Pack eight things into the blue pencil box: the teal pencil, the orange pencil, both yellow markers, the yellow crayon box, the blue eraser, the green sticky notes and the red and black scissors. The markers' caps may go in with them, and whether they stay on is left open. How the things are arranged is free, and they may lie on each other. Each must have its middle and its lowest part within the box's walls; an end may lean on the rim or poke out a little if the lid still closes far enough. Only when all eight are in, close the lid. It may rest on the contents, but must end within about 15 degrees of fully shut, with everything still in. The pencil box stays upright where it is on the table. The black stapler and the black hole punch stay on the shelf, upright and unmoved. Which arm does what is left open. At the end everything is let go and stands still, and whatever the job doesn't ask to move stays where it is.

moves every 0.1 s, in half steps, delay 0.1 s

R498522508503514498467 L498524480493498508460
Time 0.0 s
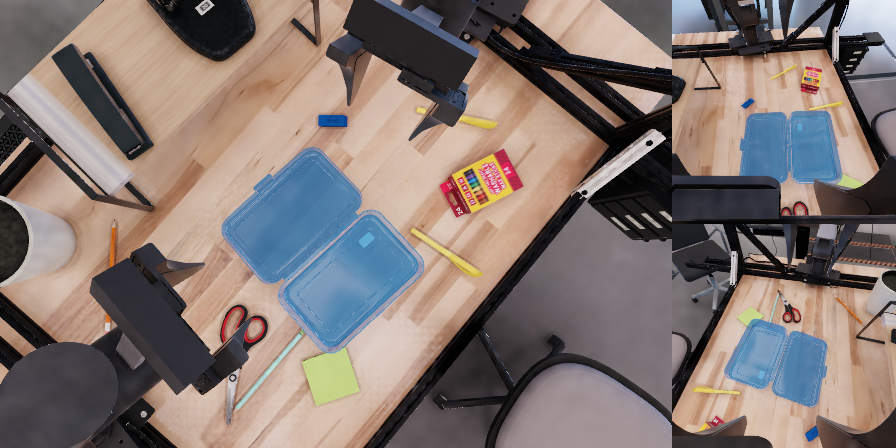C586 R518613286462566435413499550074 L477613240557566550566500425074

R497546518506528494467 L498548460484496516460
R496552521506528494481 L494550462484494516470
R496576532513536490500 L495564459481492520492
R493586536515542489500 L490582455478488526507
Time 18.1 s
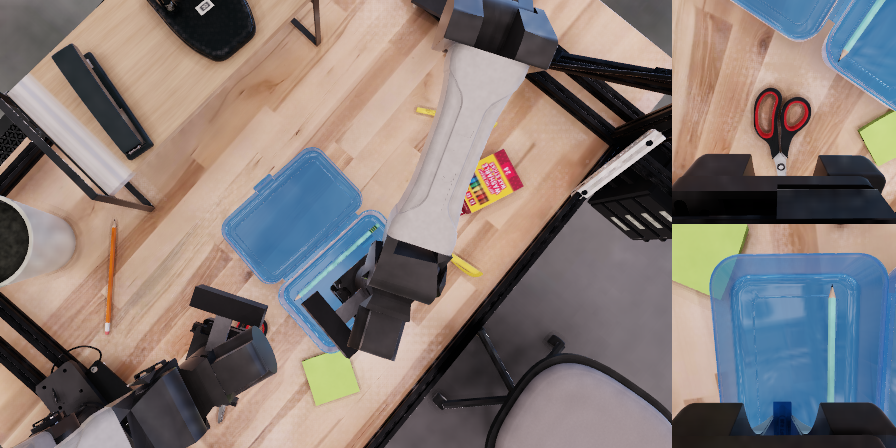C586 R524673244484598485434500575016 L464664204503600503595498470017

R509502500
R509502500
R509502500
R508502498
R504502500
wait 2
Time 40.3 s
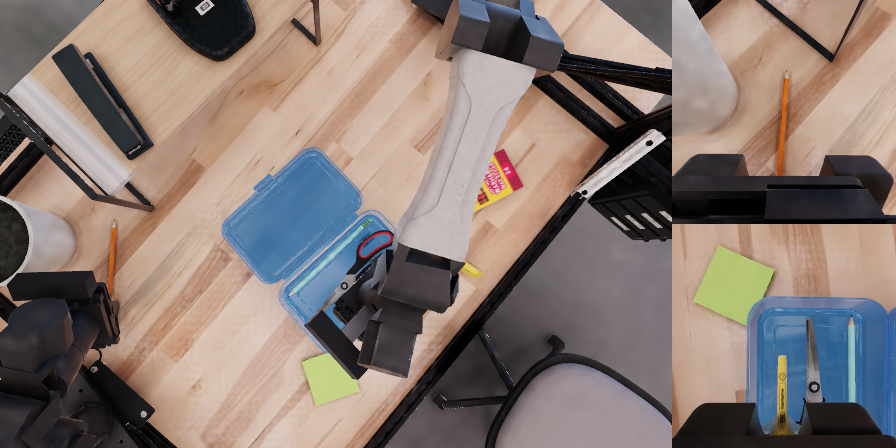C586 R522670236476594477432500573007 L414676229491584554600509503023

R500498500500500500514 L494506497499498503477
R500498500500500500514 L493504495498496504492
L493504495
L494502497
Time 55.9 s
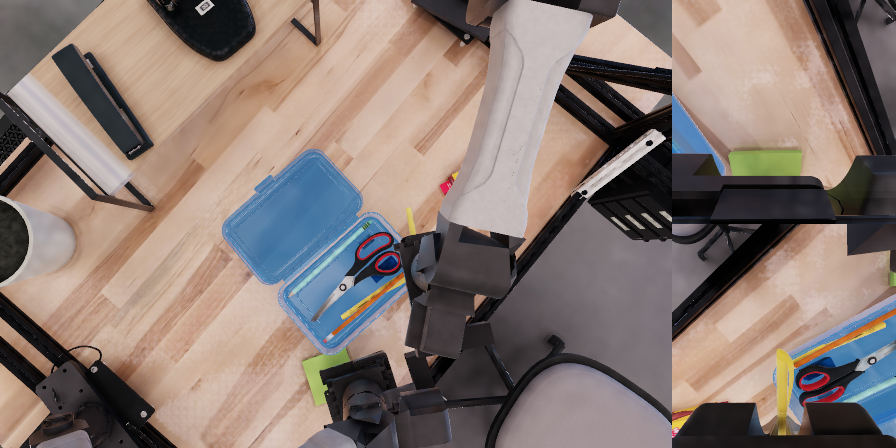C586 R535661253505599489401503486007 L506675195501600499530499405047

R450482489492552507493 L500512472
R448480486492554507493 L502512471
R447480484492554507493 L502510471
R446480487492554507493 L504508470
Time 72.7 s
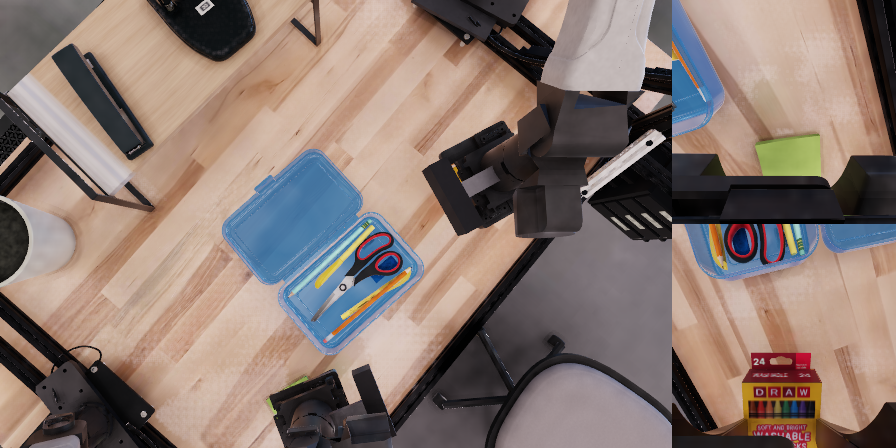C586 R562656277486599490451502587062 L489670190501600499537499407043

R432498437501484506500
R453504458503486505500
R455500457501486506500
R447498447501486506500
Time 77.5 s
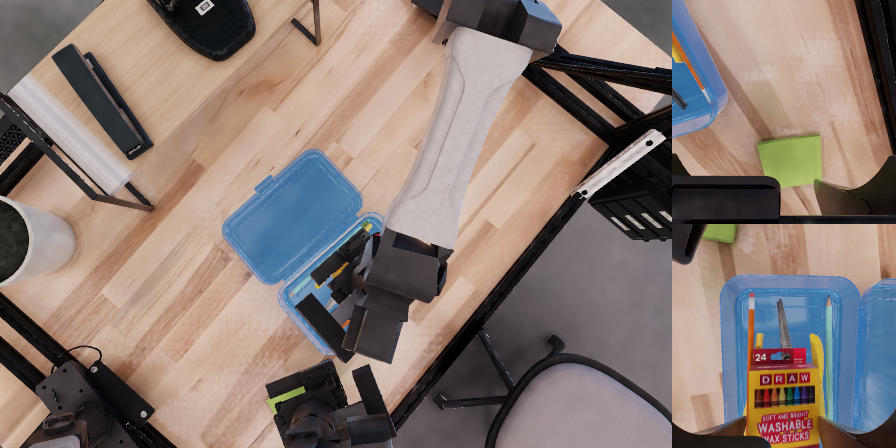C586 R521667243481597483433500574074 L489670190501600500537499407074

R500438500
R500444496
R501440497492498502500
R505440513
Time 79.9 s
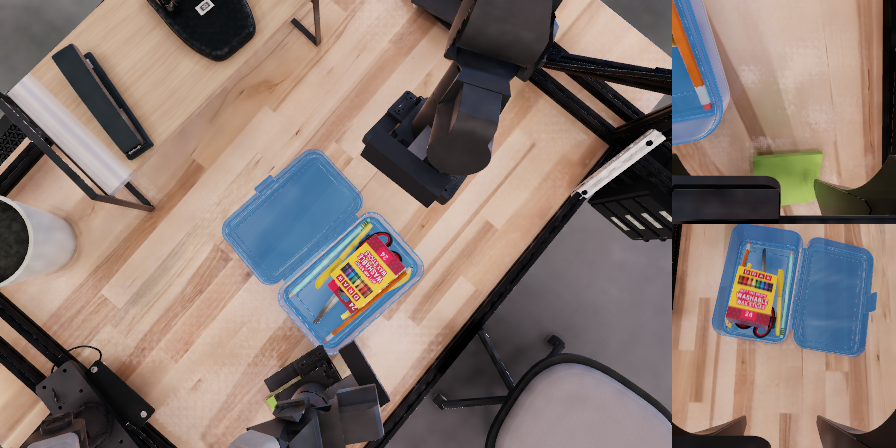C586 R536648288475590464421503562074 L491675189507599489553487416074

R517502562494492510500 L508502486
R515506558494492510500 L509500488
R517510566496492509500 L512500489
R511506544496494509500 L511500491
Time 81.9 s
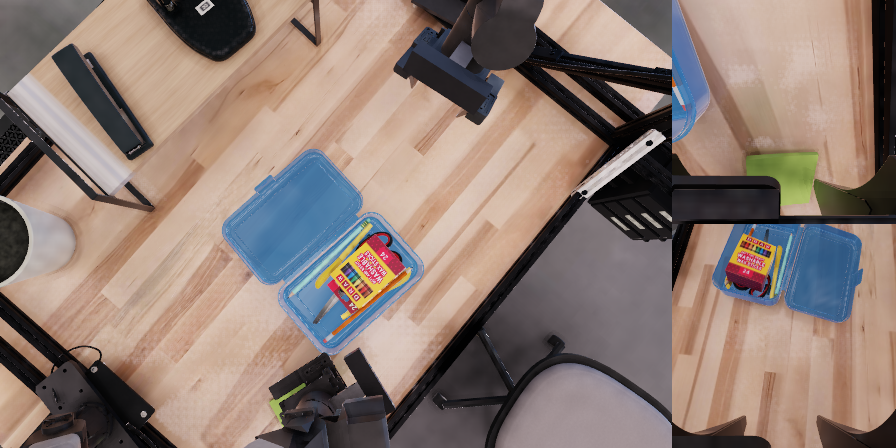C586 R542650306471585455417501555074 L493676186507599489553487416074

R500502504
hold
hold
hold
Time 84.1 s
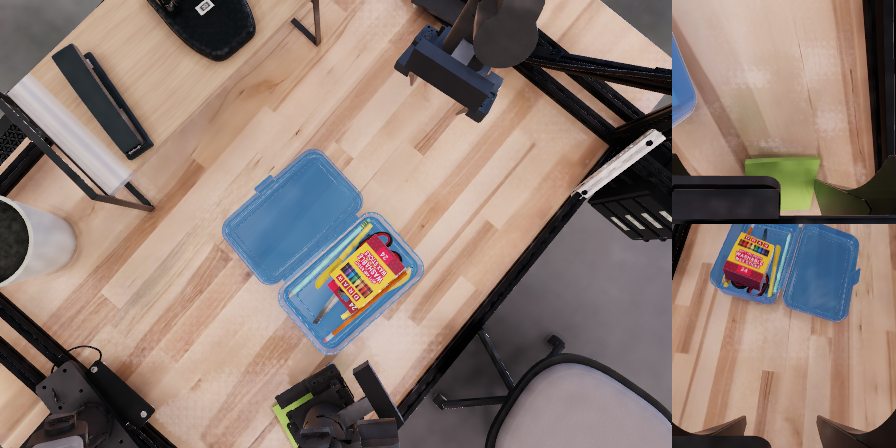C586 R542650307470584455416500555074 L494676184503600497552496415074

L489510504506498506500
L489510504505500504500
L489510504503500505500
L489510504
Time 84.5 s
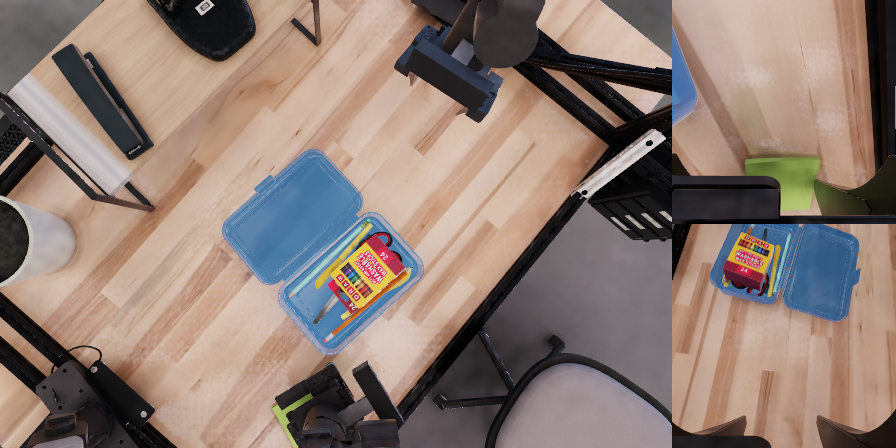C586 R542650307470584455416500555074 L494676184503600498553496415074

L489510504
L489510504
L489510504
L489510504
L489510504503500505489
L489510504503500505489
L489510504503500505491
L490510503502500503492
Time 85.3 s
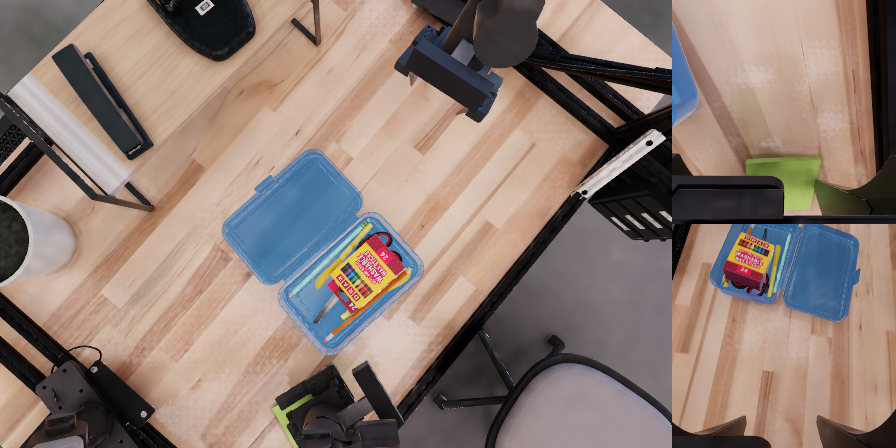C586 R542650307470584455416500555074 L494676184503600498553497415072

L490510503502500503492
L489510504503500505492
L489462504
L489416504502498503490
L503398510
L534392515499496482490
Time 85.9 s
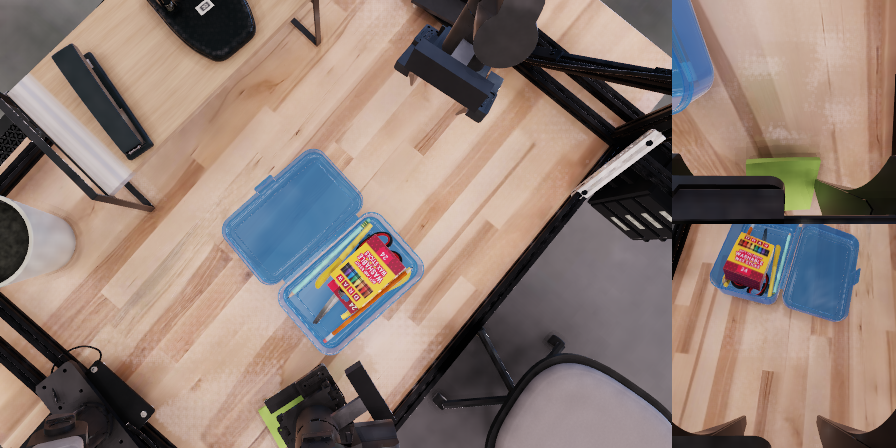C586 R542650307470584455416500555074 L489672185491600500553504415066

L552408539499494478500
L554428559498492480510
L553452580499490482500
L500500500500500500500
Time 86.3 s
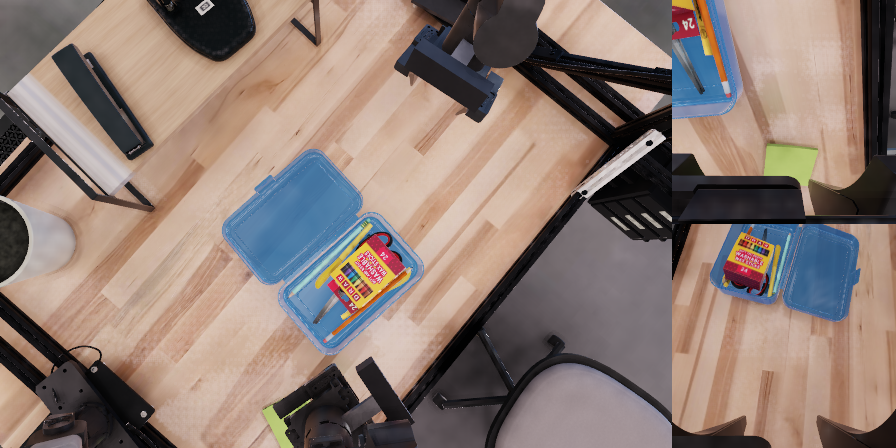C586 R542650307470584455416500555074 L496661192499600500558501419062

L500500500500500500500
L494498490
L505488501495498496500
L507484505496498493500
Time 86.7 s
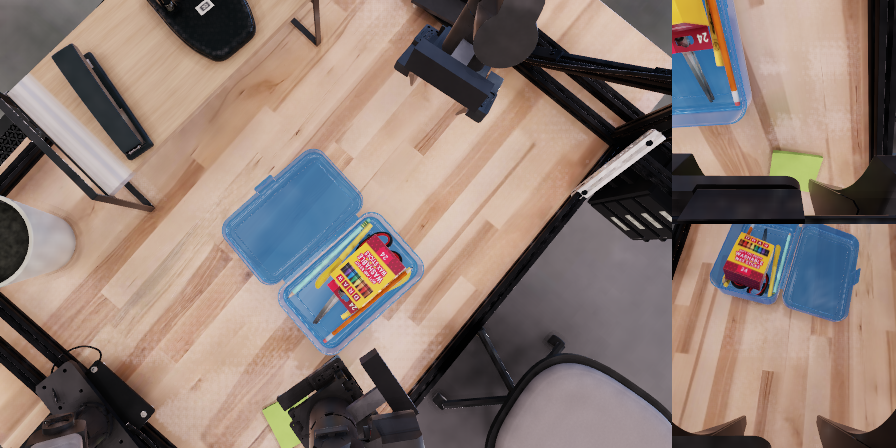C586 R542650307470584455416500555074 L495663192495600502557504418062

L507484505496498493500
L506484503496498493500
L489486488489502488481
L474488475484508484481
L461488465482512485492
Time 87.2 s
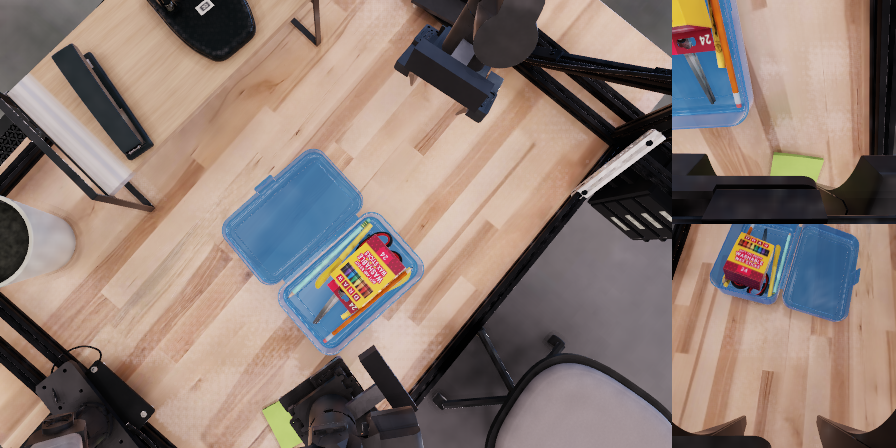C586 R542650307470584455416500555074 L494664192498600501558502418035

L471480470485510486508
L479480471487512485500
L479484471488512486500
L477486472489512488500
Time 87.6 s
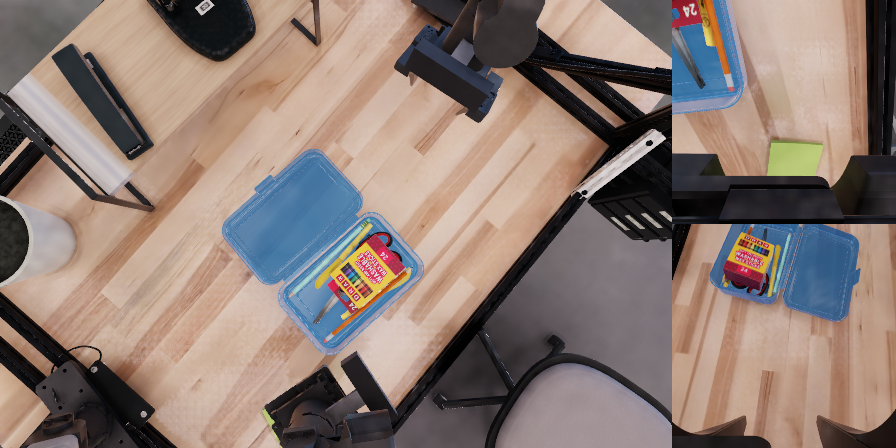C586 R542650307470584455416500555074 L489664188502600495555495417043

L481486474489510488500
L482486476489510488500
L483484478489510488500
L484484477490510487500
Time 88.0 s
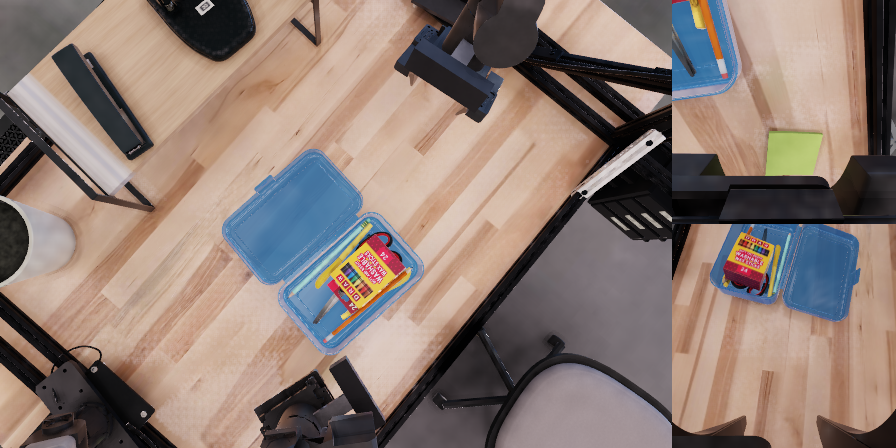C586 R542650307470584455416500555074 L487664186504600492553491416043

L484486477490510487500
L486486480492510491500
L490486483493508492500
L497486486494508494500
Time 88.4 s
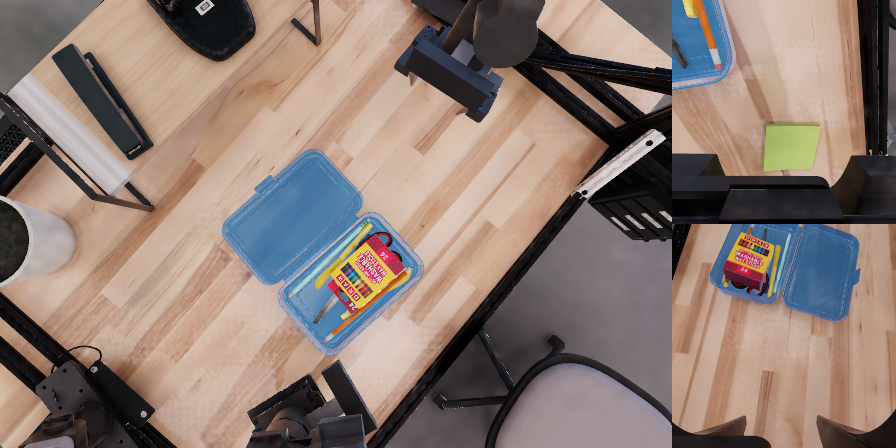C586 R542650307470584455416500555074 L485664185506599489552488416043

L495486487496508493500
L498486488496508493500
L496486489496506493500
L497488490496506493500
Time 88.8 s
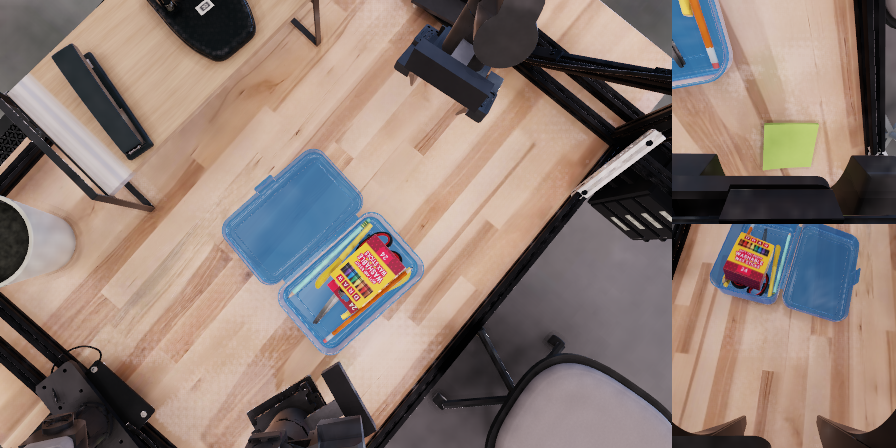C586 R542650307470584455416500555074 L485663184507599488550486415043

L499494494
L500500496
hold
hold
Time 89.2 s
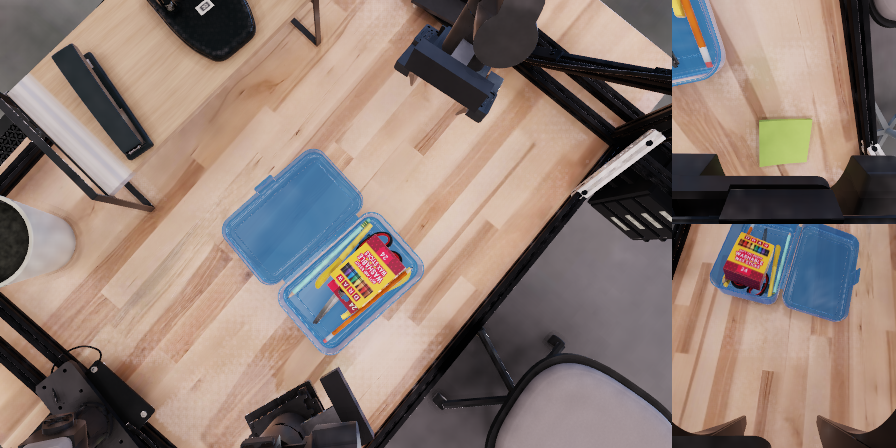C586 R542650307470584455416500555074 L485662183509599487549484414043

hold
hold
L506510503501500502530
L510520506502500503530
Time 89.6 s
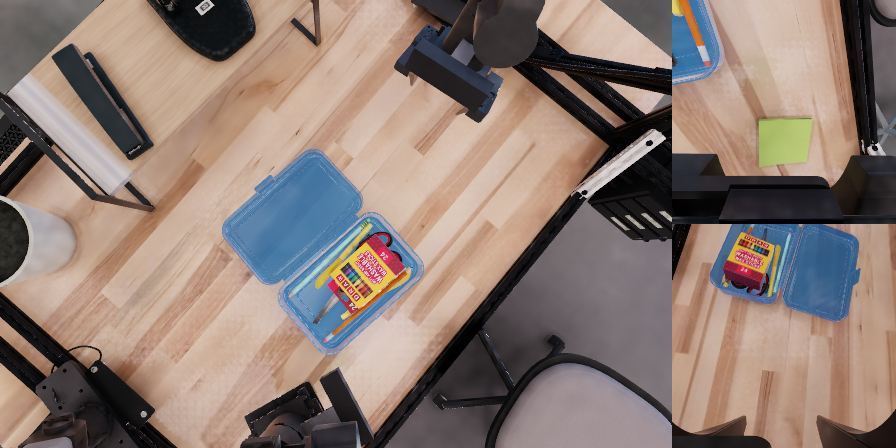C586 R542650307470584455416500555074 L485662183509599487548484414056

L515530505503502505517
L516540507504502507500
L517544509504502507500
L519542512506502506500
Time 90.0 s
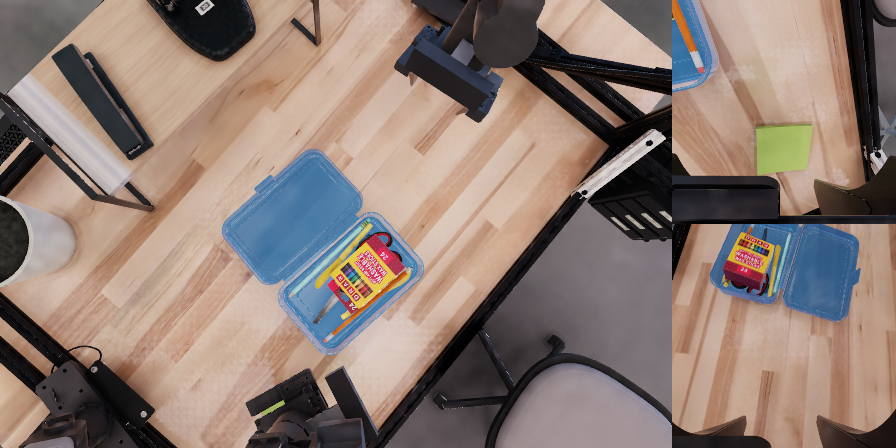C586 R542650307470584455416500555074 L487666184509599487548484414074

L516542512506502506500
L513544511506502506500
L511544507505500504500
L507542508503500505500
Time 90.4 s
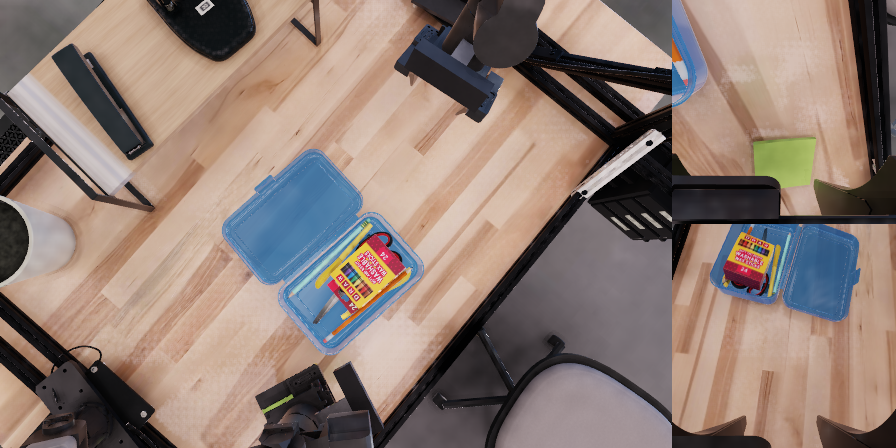C586 R542650307470584455416500555074 L489671184509599487547484413074

L499536505504500507500
L491530505503500510500
L490524506503500510500
L490522506503500510500
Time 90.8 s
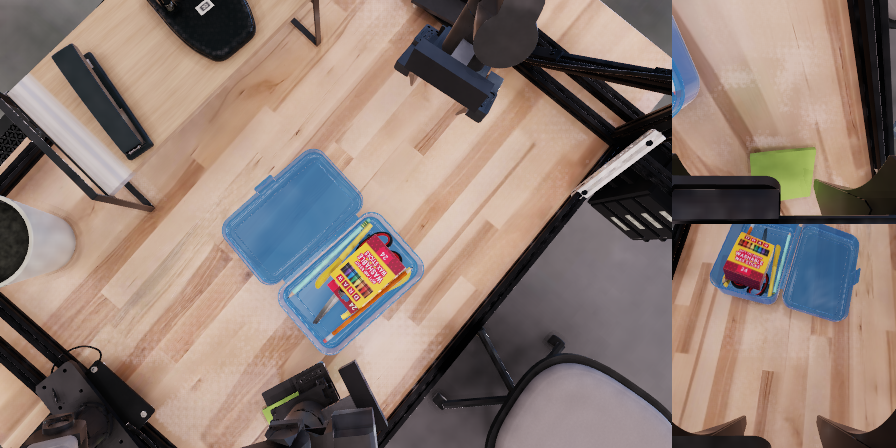C586 R542650307470584455416500555074 L490673184510599487546484413074

L490522506503500510500
L494520501503500510500
L499514494504500507500
L503504494
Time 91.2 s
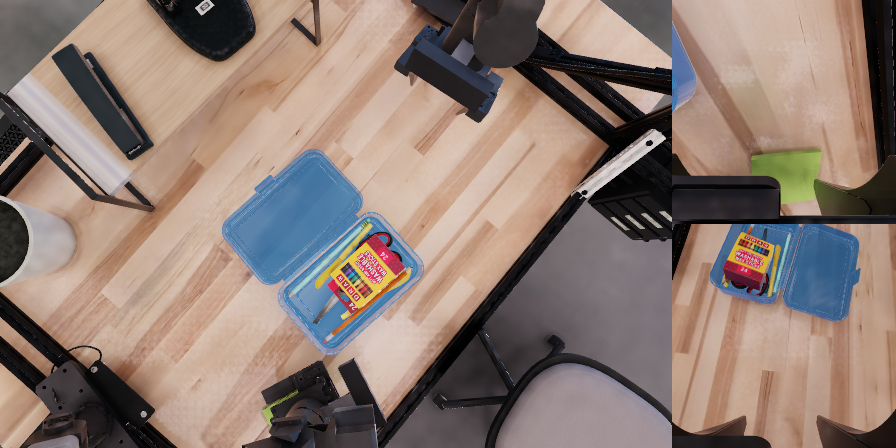C586 R542650307470584455416500555074 L489676184506599488546487412074

L509498492
L512498493
L513498490
L515498489
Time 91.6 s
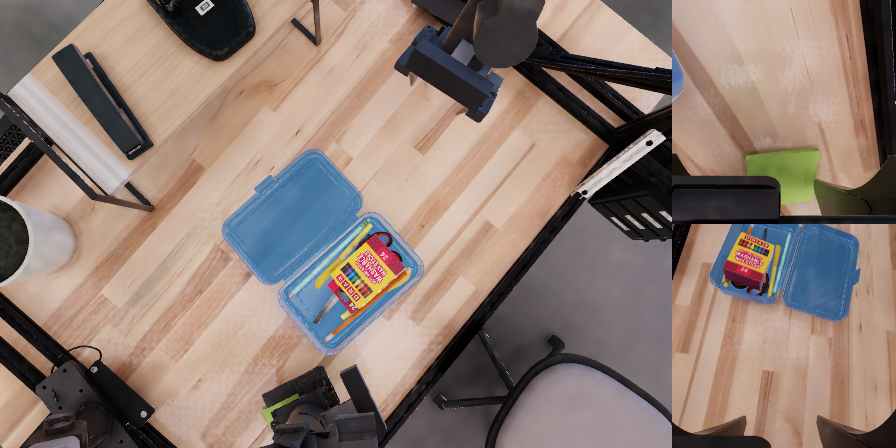C586 R542650307470584455416500555074 L489676183506599489545488411074

L516498488
L516496488497494499500
L517496490497494499500
L517496490497494499500
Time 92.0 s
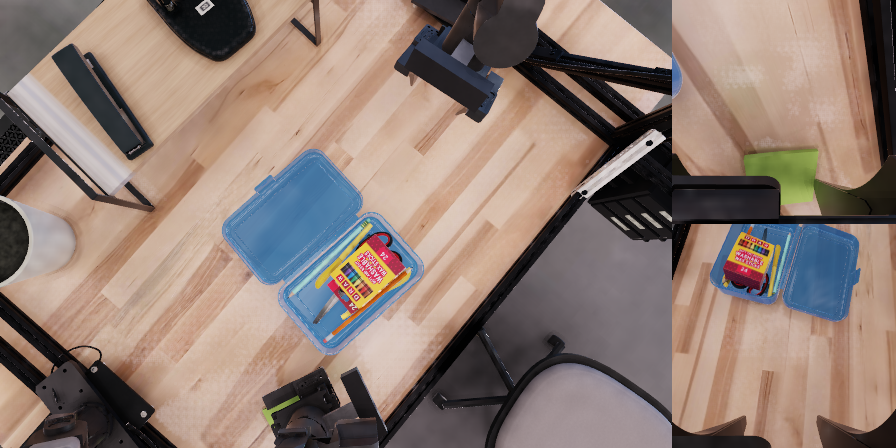C586 R542650307470584455416500555074 L489676182505599491545489411074

L516496491496494498500
L516496491496496498500
L516496491495496499500
L515496494
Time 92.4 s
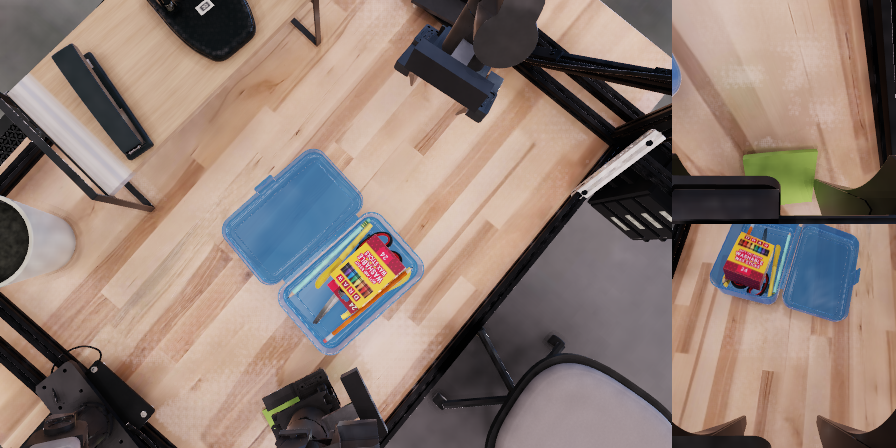C586 R542650307470584455416500555074 L490676182505599490546489412074

L510496494
L507496496
L504498500
hold
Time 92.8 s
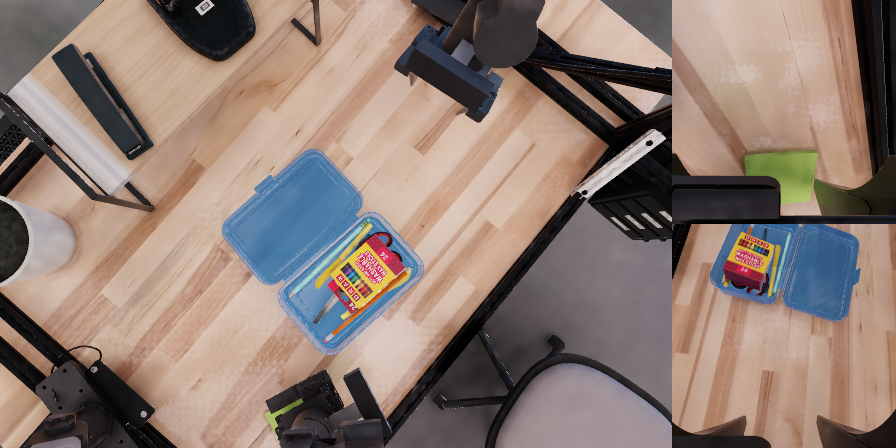C586 R542650307470584455416500555074 L491676181506599488547487413074

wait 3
L499502503
L498504501
L499506498
L496508498
L495508496505500501500
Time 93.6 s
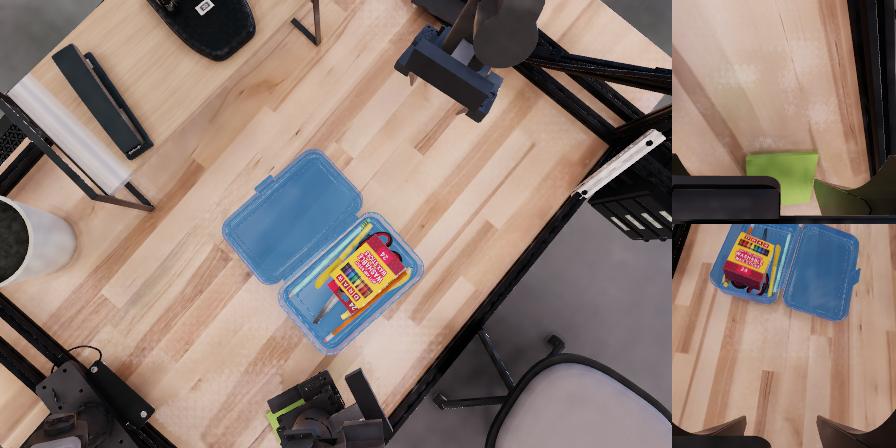C586 R542650307470584455416500555074 L491676181506599488547486413074

L494510497507500505500
L495510496510500506500
L495512496511498507500
L497512495511498507500
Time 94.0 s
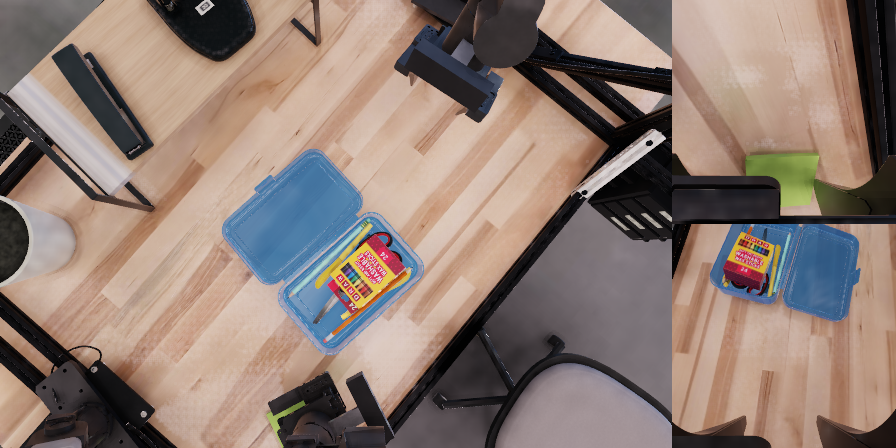C586 R542650307470584455416500555074 L491676181505600493546491412074

L497512495509498508500
L497510495508498507500
L497510495508498507500
L497510495508498507500
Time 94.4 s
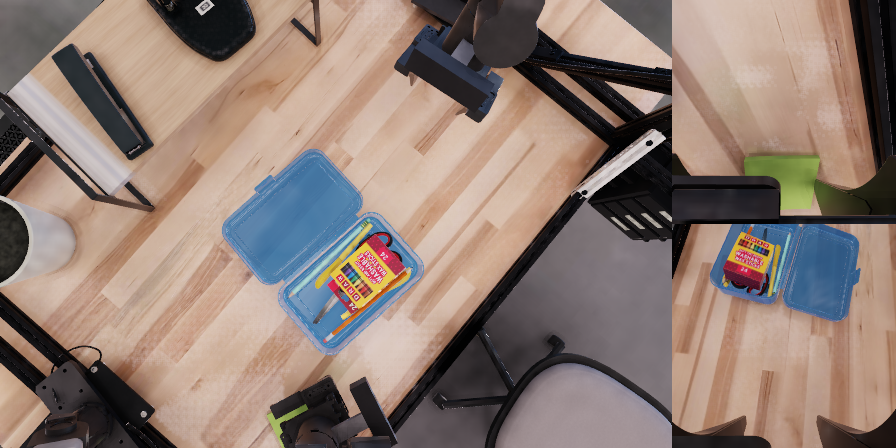C586 R542650307470584455416500555074 L492677180502600498546497411074

L497508495508498507500
L497506495505498504500
L497506495
L497506495
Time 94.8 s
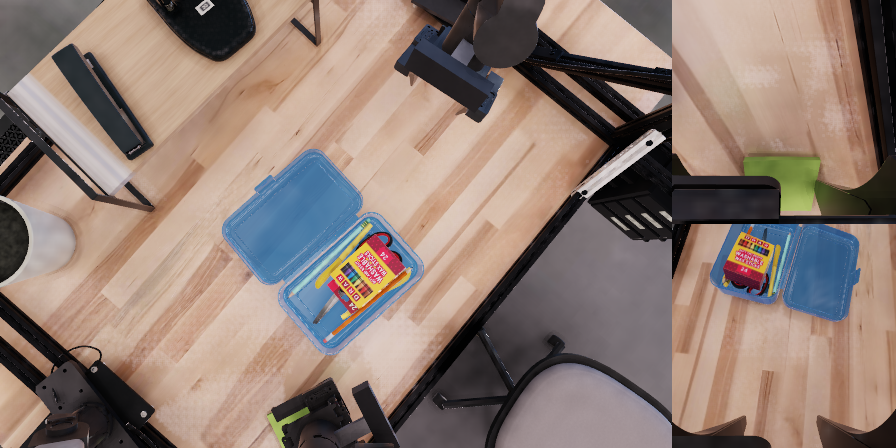C586 R542650307470584455416500555074 L492677180500600501546500411074

L497506495
L497508495
L497508495
L497508495
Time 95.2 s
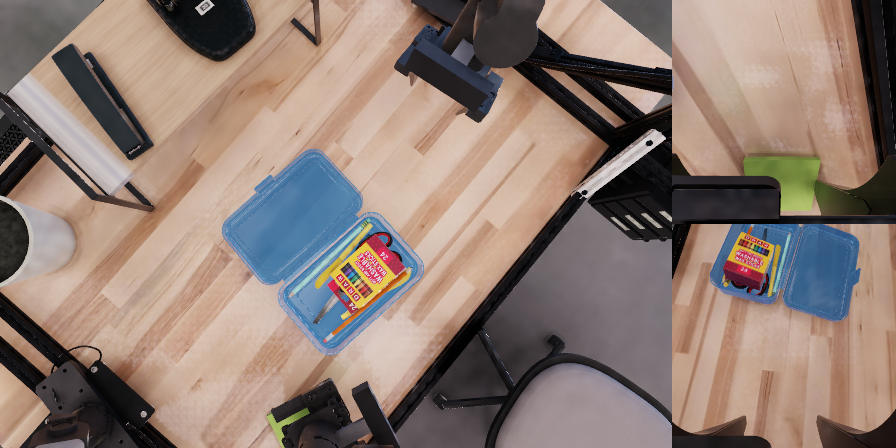C586 R542650307470584455416500555074 L492677180500600501547501412074

L497508495
L498508497
L498508497
L497508495
L497508495
L497508495
L497508495498498501494
L498508497497498499494
L497508495496498500495
L497508495496498500505
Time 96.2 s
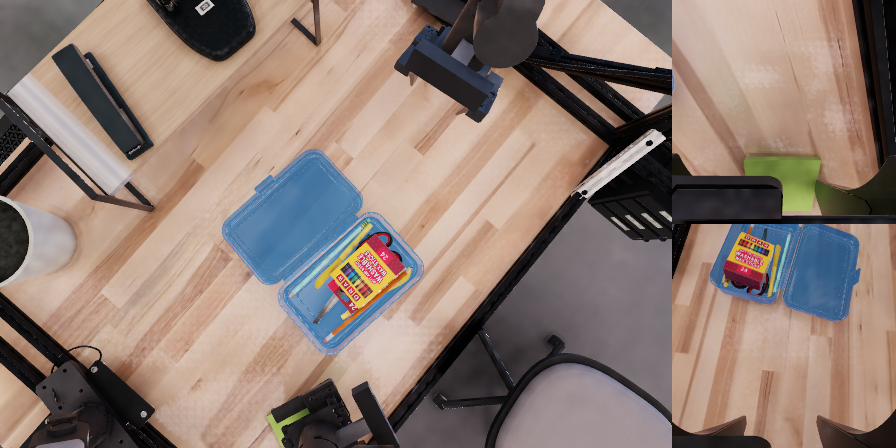C586 R542650307470584455416500555074 L492677180500600502547502412073

L497508495
L497508495
L497508495
L497508495
L497508495
L497508495
L497508495
L497508495
L497508495
L497508495
L497508495
L497502495
L497494495
L497486495
L497476495
L499462503
L505450509
L514436517499498494500
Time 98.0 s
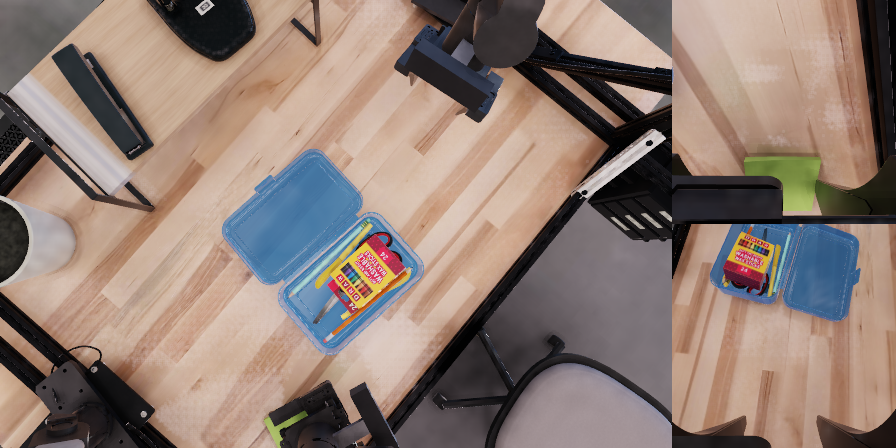C586 R542650307470584455416500555074 L490675179497600501548502412073

L518426524500498491500
L526418541499496489500
L530416557499492487500
L536428576499492487500
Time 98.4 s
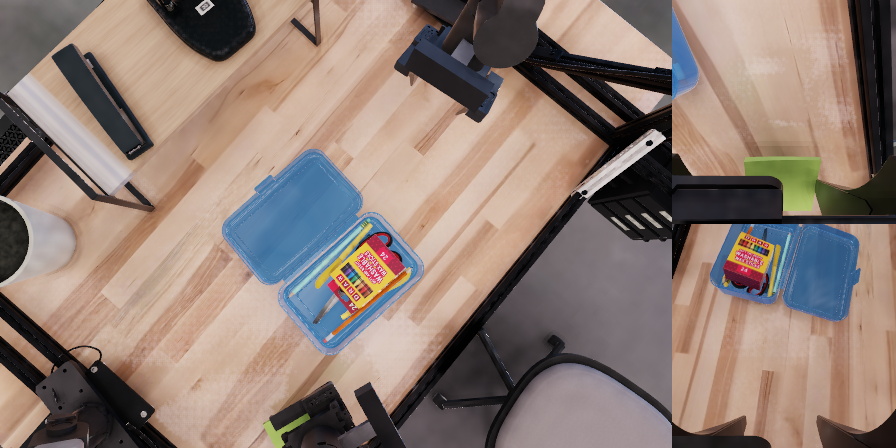C586 R542650307470584455416500555074 L493667183495600500551503414073

L537444585499492487500
L525462564501498490500
L519480565500498496500
L516492572498496501500
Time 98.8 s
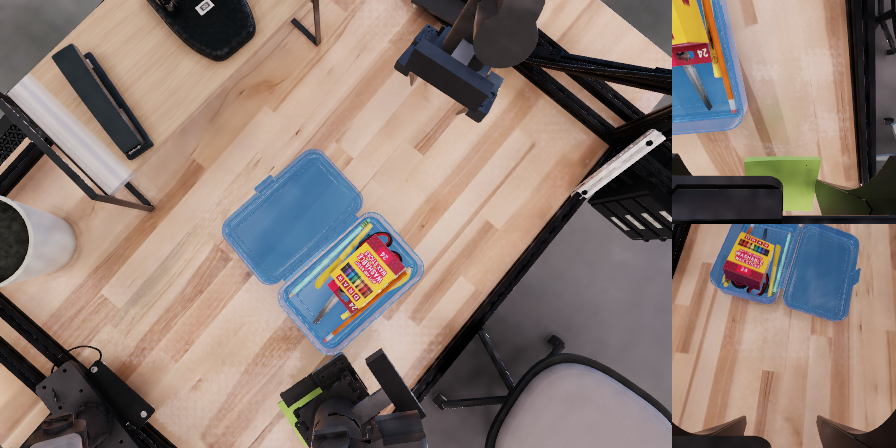C586 R542650307470584455416500555074 L499660193501600501557500418073

L514494561
L517492573499496498500
L520488576499496498500
L516490565
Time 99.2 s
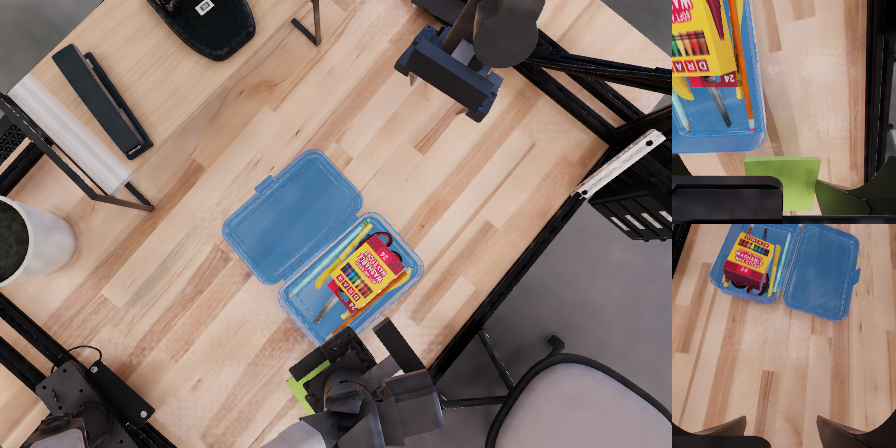C586 R542650307470584455416500555074 L503661203499600500561500421073

L515490567501498497500
L512490562500498500500
L515490563499498498500
L507492553
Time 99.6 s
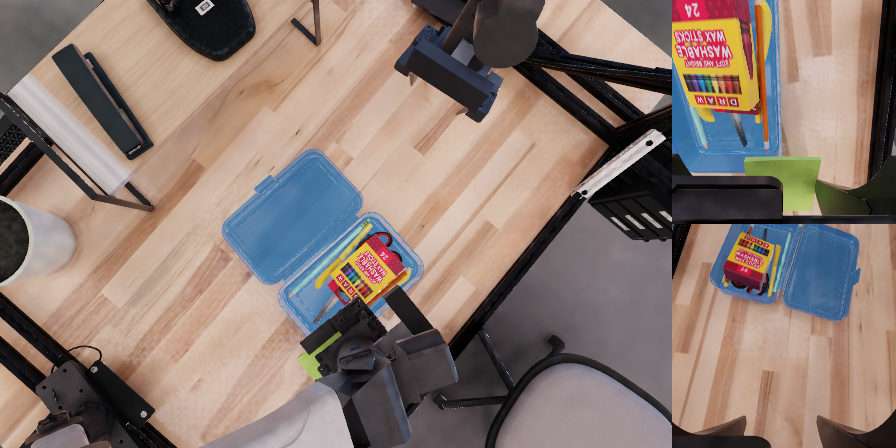C586 R542650307470584455416500555074 L507661212500600500564500423073

L502494545500500500500
L501494538
L503496537499500498500
L499494535
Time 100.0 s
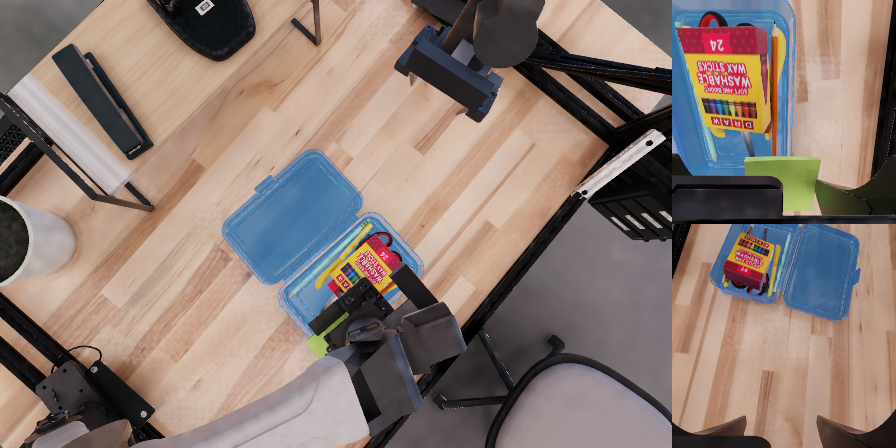C586 R542650307470584455416500555074 L509661217501600500566500425073

L498494533
L499494531
L496498525500502500500
L494504522
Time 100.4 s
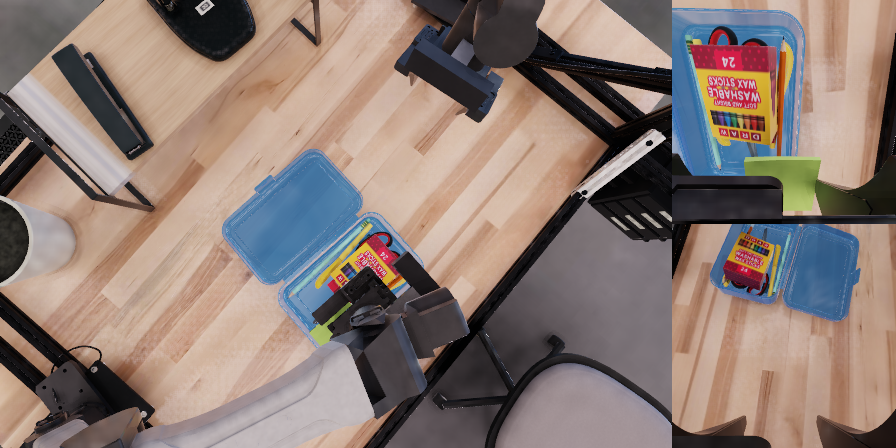C586 R542650307470584455416500555074 L510662220501600501567500425073

L492502518
L488498516
L491494517
L491494517
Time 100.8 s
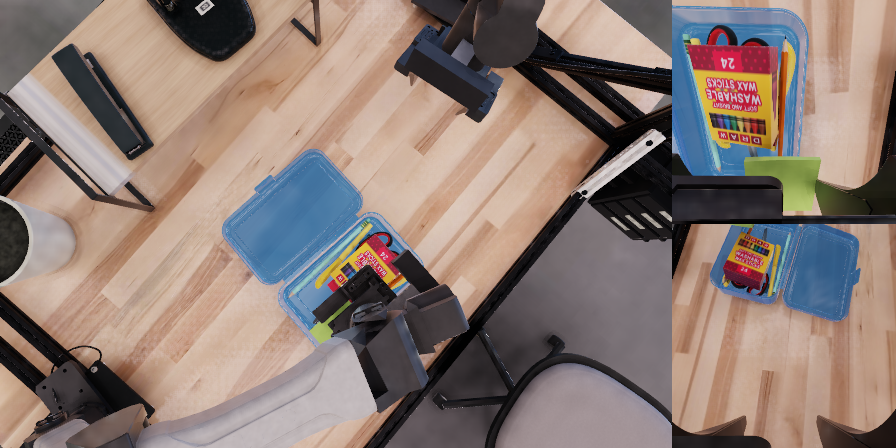C586 R542650307470584455416500555074 L510663220500600500567500425073

L491494517
L491494517
L492494514
L495494507
L497494502
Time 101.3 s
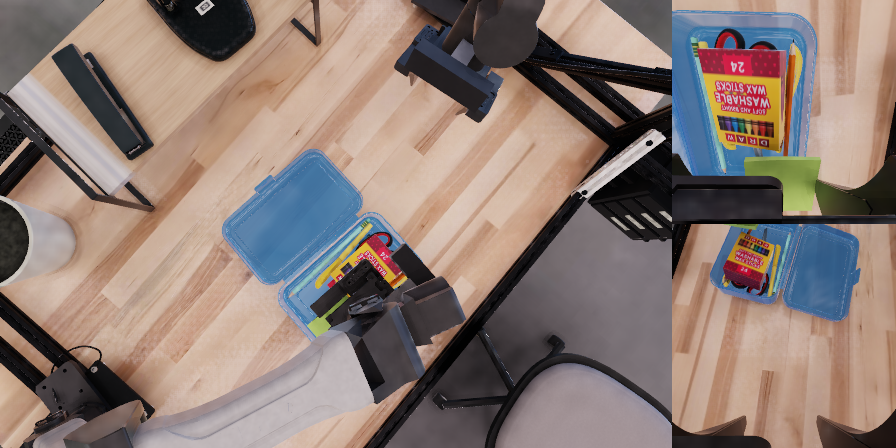C586 R542650307470584455416500555074 L509663222500600500566500425073

L499494498
L499494498
L499494498
L500494500
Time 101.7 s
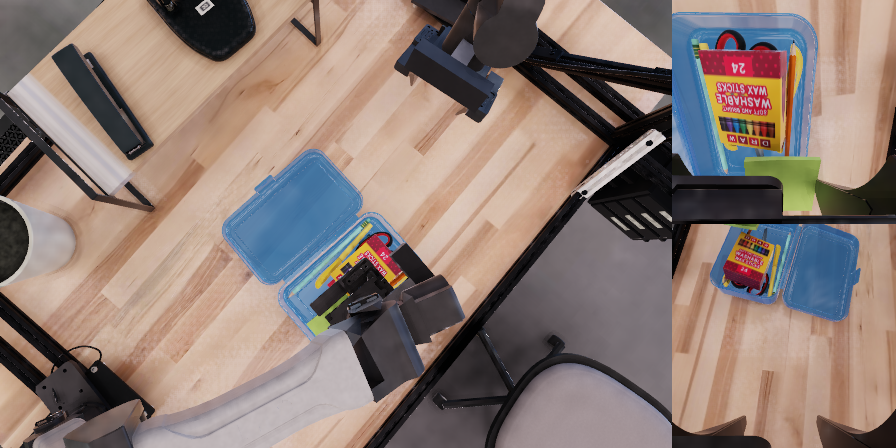C586 R542650307470584455416500555074 L509663222500600500566500425073

L499494498
L502494499
L500496500
L502496499
L500496500
L499496498
L496506498503498501514
L493518495505496504500
L491530496511496512500
L494536497518496515500
L497546499523496519500
